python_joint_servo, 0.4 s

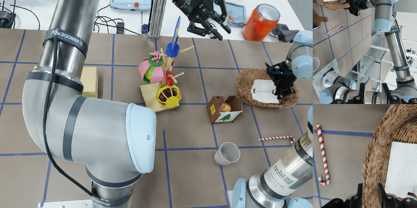R joints 65 -72 99 -111 -104 -117, 521 -551 140, -22 -18 -96, 97 3 -23, 25. L joints -102 -116 -47 -138 30 22, 491 -98 525, -44 -79 -42, 0 -47 88, 27. Camera 1 199 954, 49 -16 -86, -8 -99 14
right.servo_j([1.127, -1.260, 1.729, -1.933, -1.824, -2.050])
right.gripper.move(0.025)
left.servo_j([-1.773, -2.021, -0.820, -2.405, 0.523, 0.386])
left.gripper.move(0.027)

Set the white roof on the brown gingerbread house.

right.servo_j([1.204, -0.973, 1.286, -1.661, -1.947, -1.931])
right.gripper.move(0.026)
